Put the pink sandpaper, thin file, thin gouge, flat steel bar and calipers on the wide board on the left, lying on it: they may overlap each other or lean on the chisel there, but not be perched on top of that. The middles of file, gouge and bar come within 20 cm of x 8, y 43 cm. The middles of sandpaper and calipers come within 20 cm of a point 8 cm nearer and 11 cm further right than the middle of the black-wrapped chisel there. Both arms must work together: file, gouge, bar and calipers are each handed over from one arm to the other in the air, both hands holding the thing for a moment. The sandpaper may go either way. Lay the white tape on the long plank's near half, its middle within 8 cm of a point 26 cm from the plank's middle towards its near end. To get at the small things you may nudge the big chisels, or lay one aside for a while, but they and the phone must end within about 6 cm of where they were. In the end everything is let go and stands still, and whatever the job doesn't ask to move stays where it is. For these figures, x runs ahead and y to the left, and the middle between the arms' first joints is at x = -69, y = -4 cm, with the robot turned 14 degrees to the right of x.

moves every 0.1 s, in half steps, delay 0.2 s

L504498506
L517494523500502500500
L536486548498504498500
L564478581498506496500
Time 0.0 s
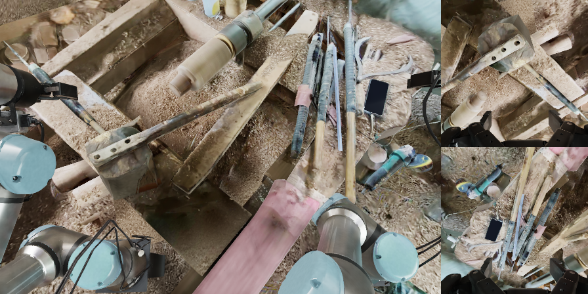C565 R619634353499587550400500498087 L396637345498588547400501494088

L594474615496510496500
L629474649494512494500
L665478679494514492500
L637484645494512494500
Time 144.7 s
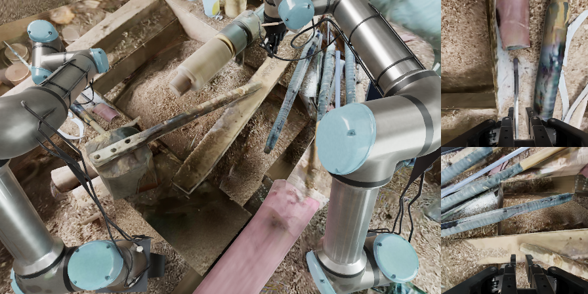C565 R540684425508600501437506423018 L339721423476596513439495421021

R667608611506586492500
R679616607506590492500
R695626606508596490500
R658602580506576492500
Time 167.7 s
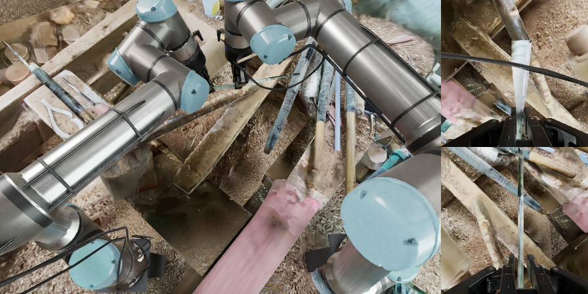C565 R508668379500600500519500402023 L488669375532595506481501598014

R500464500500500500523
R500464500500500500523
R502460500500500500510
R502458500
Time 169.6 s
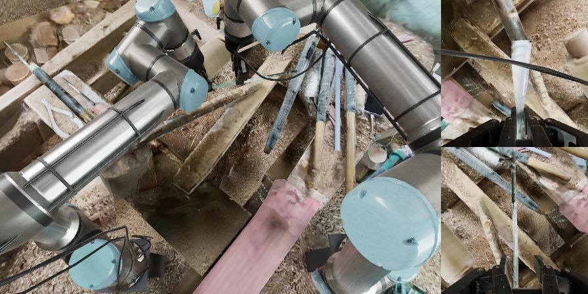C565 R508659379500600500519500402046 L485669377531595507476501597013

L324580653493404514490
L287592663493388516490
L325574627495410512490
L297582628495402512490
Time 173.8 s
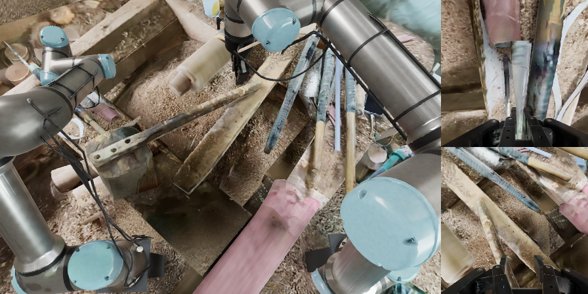C565 R508659379500600500519500402046 L337725420465593509440485422013

L502544498
L502522500
L500510500
L500504500
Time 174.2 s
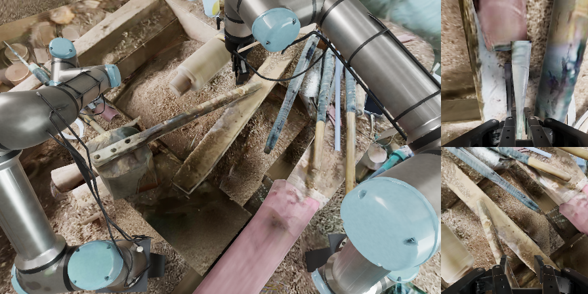C565 R508659379500600500519500402046 L337737420465593509440485422013

hold
hold
hold
L502500500500500500514
L502500500500500500510
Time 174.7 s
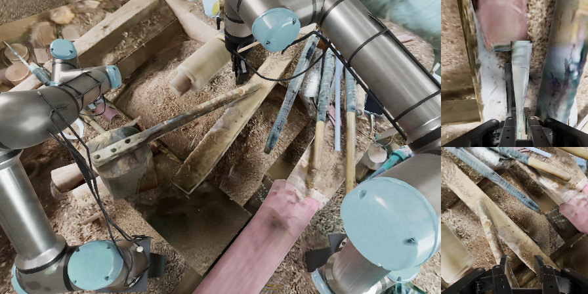C565 R508659379500600500519500402046 L337738420465593509440485422014

L502500500500500500510
L500500500500500500510
hold
hold
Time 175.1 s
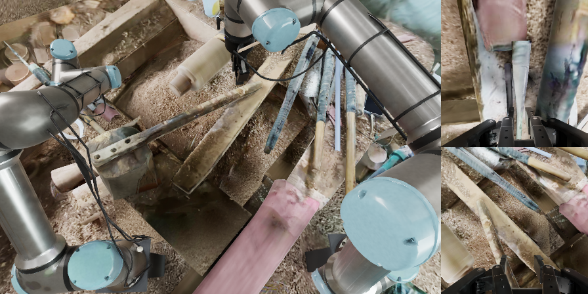C565 R508659379500600500519500402046 L337738420465593509440485422021

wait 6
L500488500
L500476500
L502464500
L500458502
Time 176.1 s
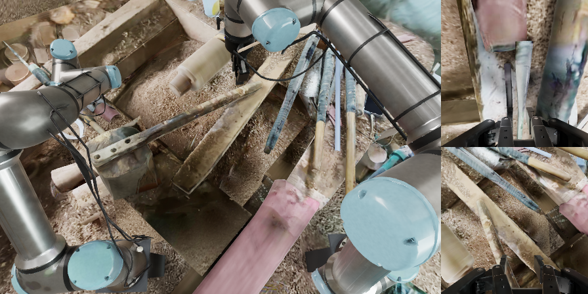C565 R508659379500600500519500402046 L337738420465593509440485422023

L500454502
L500452502
L500448502
L500446502
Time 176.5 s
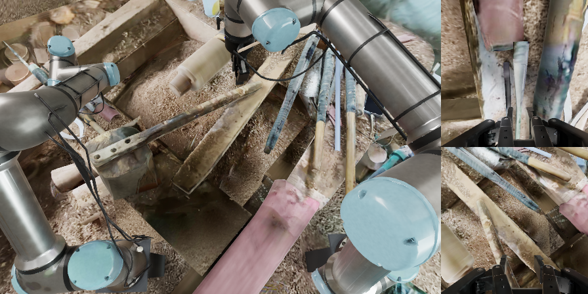C565 R508659379500600500519500402046 L337734420465593509440485422023

L502446502
L502454502
L500454502
L500454502
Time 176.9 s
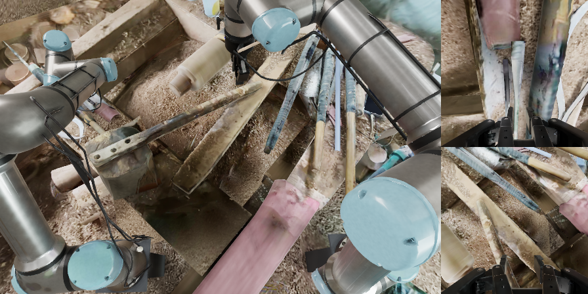C565 R508659379500600500519500402046 L337729420465593509440485422023

L500456504
L500466504
L500476502
L500484502
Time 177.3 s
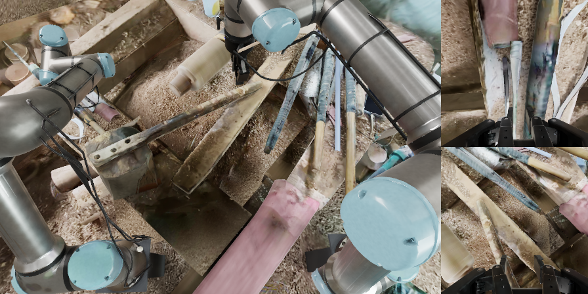C565 R508659379500600500519500402046 L337724420465593509440485422023

L500490502
L500492502
L500494502
L500494502
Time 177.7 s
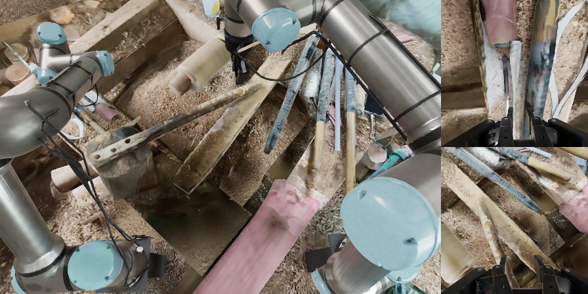C565 R508659379500600500519500402046 L337722420465593509440485422023

L500496502
hold
hold
hold
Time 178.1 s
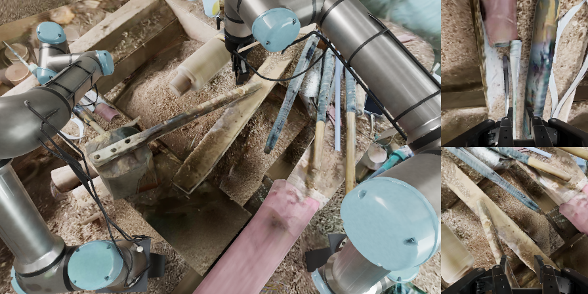C565 R508659379500600500519500402046 L337722420465593509440485422023

hold
R504504506500504500500
R515512519500512500500
R532528540500526500500
R553548563500542500500
R578570586498560500500
R603590607498576500500
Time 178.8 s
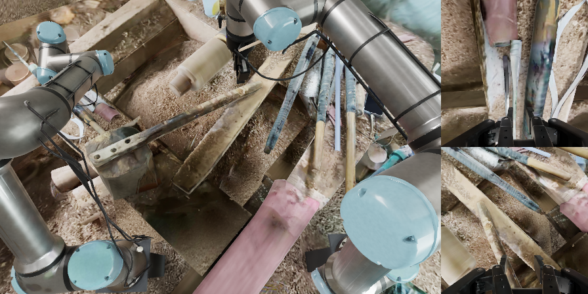C565 R509660381500600501515501401046 L336721420465593509440485422023

R628606623498592500500
R654622632498604500500
R677634635500614500500
R643608603500590500500
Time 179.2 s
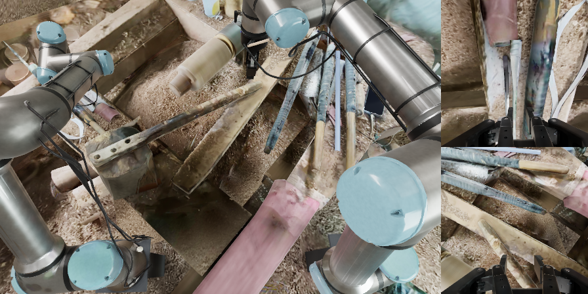C565 R520669393500600500486500401046 L336721420465593509440485422023

R657614600500596500500
R673620595500602500500
R697634594500614500500
R663608572498592500500
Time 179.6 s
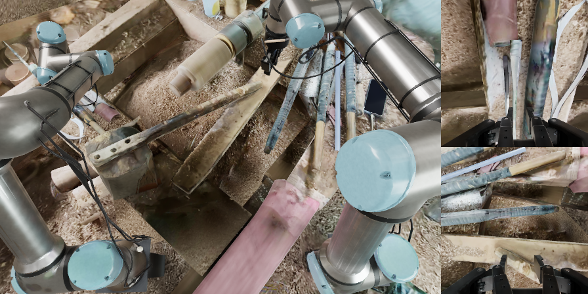C565 R537682406500600500450500413046 L336721420465593509440485422023

R675614565498598500500
R683616555498600500500
R698622550500606500500
R704626540500610500500
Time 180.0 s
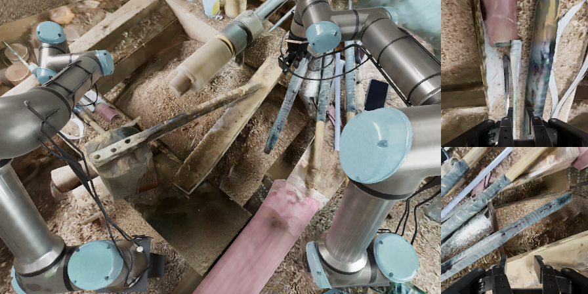C565 R560697417500600500416500445046 L336721420465593509440485422023

R701622530500606500500
R685612519500598500500
R662598510500586500500
R632580503498570500500
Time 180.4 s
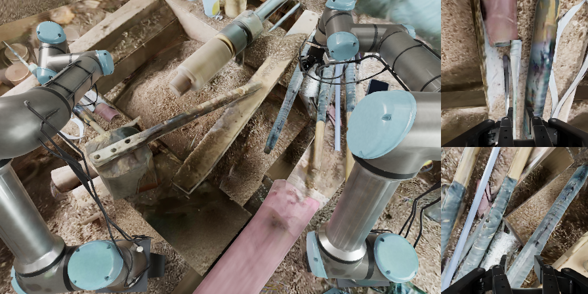C565 R581709423500600500402500481046 L336721420465593509440485422023

R596560499498552500500
R562540497498532500500
R536524498500518500500
R518514499500510500500
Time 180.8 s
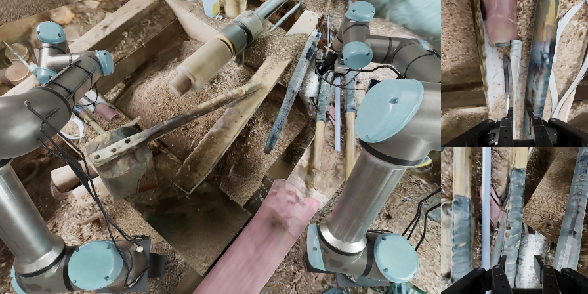C565 R599720424500600500401500515046 L336721420465593509440485422023

R508510498
R504508498
R502506498
R502506498
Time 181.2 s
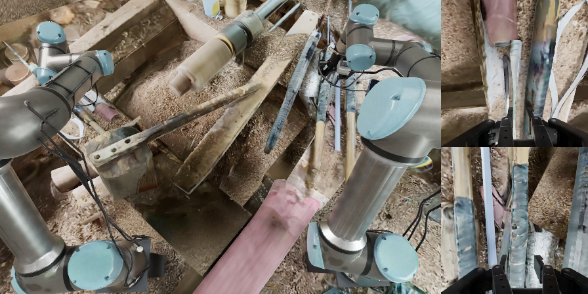C565 R603722424500600500403500523046 L336721420465593509440485422023

R500504498
R500504498
R500504498
R500504498
R500504498
R500504498
R500504498
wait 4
